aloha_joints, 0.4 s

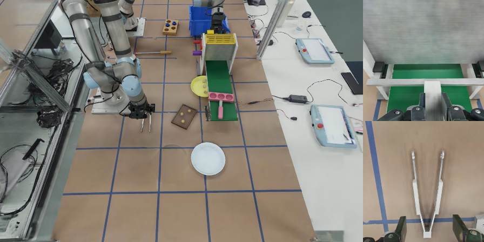R joints 20 -109 144 -116 -86 19, 222 -547 92, 0 17 -99, -100 2 0, 62. L joints -95 -128 -85 -53 44 86, 670 -16 134, -2 -72 -70, -100 3 0, 24. Camera 427 -1124 998, 0 50 -87, 100 -1 -1
[-1.661, -2.237, -1.482, -0.923, 0.776, 1.501, 0.27, 0.343, -1.896, 2.509, -2.030, -1.496, 0.337, 0.70]

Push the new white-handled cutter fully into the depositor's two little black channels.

[-1.670, -2.241, -1.476, -0.916, 0.777, 1.488, 0.00, 0.343, -1.896, 2.509, -2.030, -1.496, 0.337, 0.70]
